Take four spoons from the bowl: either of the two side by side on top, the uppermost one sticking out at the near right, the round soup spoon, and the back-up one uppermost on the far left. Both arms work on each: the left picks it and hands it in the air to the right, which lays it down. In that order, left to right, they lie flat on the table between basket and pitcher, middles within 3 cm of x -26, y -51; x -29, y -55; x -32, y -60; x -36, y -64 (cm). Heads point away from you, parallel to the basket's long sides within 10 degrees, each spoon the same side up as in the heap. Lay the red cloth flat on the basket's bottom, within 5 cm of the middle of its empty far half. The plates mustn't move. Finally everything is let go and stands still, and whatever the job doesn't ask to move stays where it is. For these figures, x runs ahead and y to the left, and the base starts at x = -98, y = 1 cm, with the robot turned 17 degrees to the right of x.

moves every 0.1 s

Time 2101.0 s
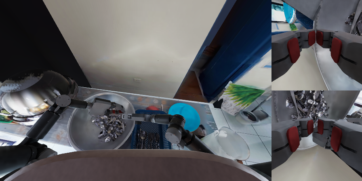C550 R476676326428562531432430481021e584624245 L474678339577561517441579483011e386616263 E500550

hold
hold
hold
hold
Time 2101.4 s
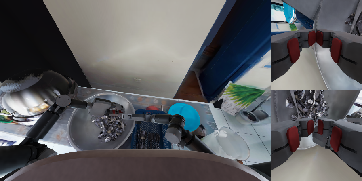C550 R476676326428562531432430481021e584624245 L474678339577561517441579483011e386616262 E500550

hold
hold
hold
hold
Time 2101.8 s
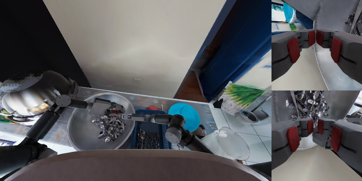C550 R476676326428562531432430481020e584624245 L474678339577561517441579483011e386616263 E500550

hold
hold
hold
hold
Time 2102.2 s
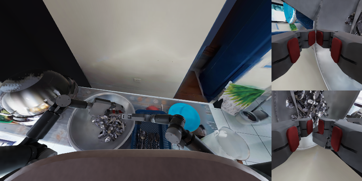C550 R476676326428562531432430481021e584624245 L474678339577561517441579483011e386616263 E500550

hold
hold
hold
hold
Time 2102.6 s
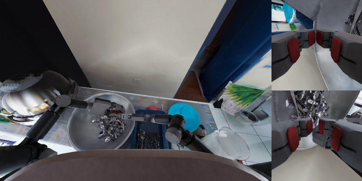C550 R476676326428562531432430481023e584624245 L474678339577561517441579483011e386616263 E500550

hold
hold
hold
hold
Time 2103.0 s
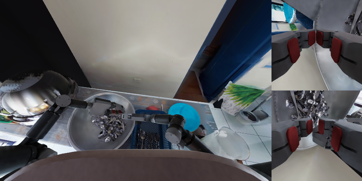C550 R476676326428562531432430481022e584624245 L474678339577561517441579483011e386616263 E500550

hold
hold
hold
hold
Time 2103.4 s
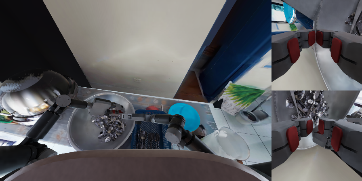C550 R476676326428562531432430481022e584624245 L474678339577561517441579483011e386616263 E500550

hold
hold
hold
hold
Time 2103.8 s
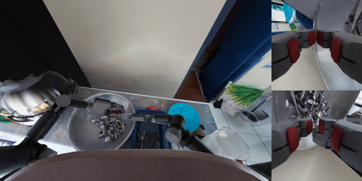C550 R476676326428562531432430481023e584624245 L474678339577561517441579483011e386616263 E500550

hold
hold
hold
hold
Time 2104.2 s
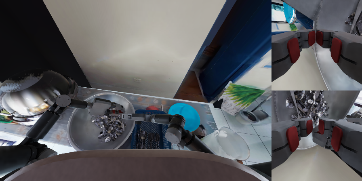C550 R476676326428562531432430481023e584624245 L474678339577561517441579483011e386616263 E500550

hold
hold
hold
hold
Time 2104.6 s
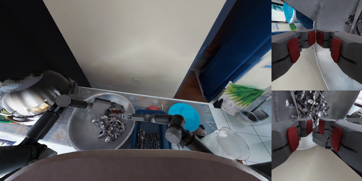C550 R476676326428562531432430481023e584624245 L474678339577561517441579483011e386616263 E500550

hold
hold
hold
hold
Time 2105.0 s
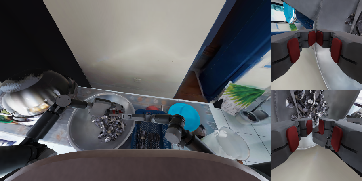C550 R476676326428562531432430481023e584624245 L474678339577561517441579483011e386616263 E500550

hold
hold
hold
hold
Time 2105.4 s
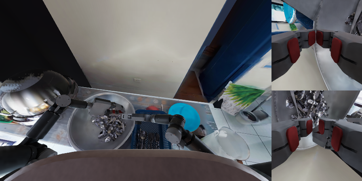C550 R476676326428562531432430481024e584624245 L474678339577561517441579483011e386616263 E500550

hold
hold
hold
hold
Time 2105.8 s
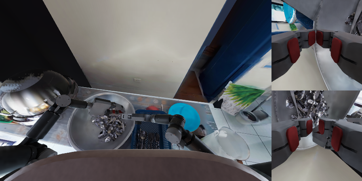C550 R476676326428562531432430481024e584624245 L474678339577561517441579483011e386616263 E500550

hold
hold
hold
hold
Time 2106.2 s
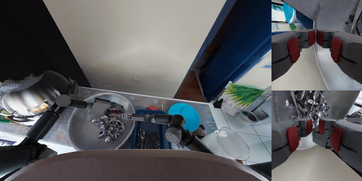C550 R476676326428562531432430481024e584624245 L474678339577561517441579483011e386616263 E500550

hold
hold
hold
hold
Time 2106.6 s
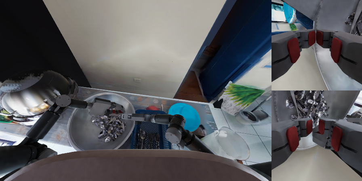C550 R476676326428562531432430481024e584624245 L474678339577561517441579483011e386616263 E500550

hold
hold
hold
R505497499500500500511 L500501500500500499521
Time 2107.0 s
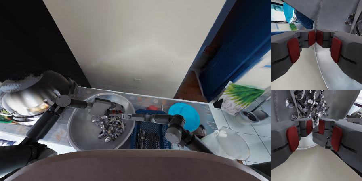C550 R477675326428562531432430481026e585624245 L475678339578561517441579483018e386616263 E500550

R510493498500500500509 L500501500500500499521
R511492498 L499501500500500500506
R511492499500500500506
R506496499
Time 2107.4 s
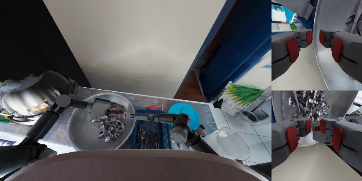C550 R481672326428562531431430481030e587624245 L475678339578561517442579483025e385616262 E500550

R506496499 L500500500500500500505
R510494499500500500506 L500500500500500500507
R511493499
R511492498
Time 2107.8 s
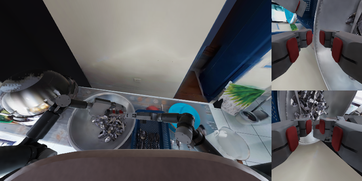C550 R485669325428562531432430480028e589625244 L475678339578561517442579483030e385616262 E500550

R506496499 L500501500500500500507
R505497499 L497505499500499503525e494501498
R508495498 L493510497501499506529e494502495
R509493499 L492513494501499506508
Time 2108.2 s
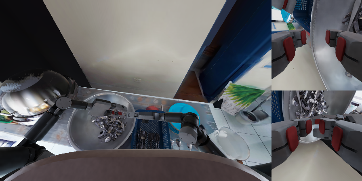C550 R487667325428562531432430480026e591625244 L473680339575564518438577483059e384616261 E500550

R509493499500500500506e500501497 L493512495500499506500
R509494499e500501497 L494511495500499506500
R508494499 L495511496500499506505
R509494499500500500506 L494512495500499506500
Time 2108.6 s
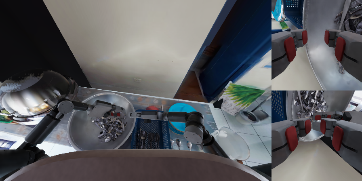C550 R492664324428562531432430480032e592625244 L469685337567571520431570482053e385618259 E500550

R509494499 L494511495500499506500
R510493499 L494512495500499506507
R509494499500500500505 L496511496500499505500
R509493499 L496512496500499506500
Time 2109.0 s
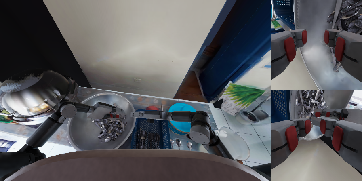C550 R496661324428562531432430481029e594625244 L467690336560577521426564481056e386619257 E500550

R510493499 L496512496500499506506
R510493499 L498511495500500505500
R509493499 L498511496500500505500
R507495499 L498508497500499504506
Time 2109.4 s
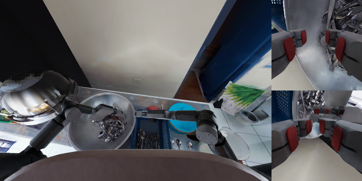C550 R499658323428562531432430481028e596625244 L465694334554581522421558480057e389620256 E500550

R504498500 L500508497500500504500
L501509497500500503500
L501508498500500503505
L501507498499500503500
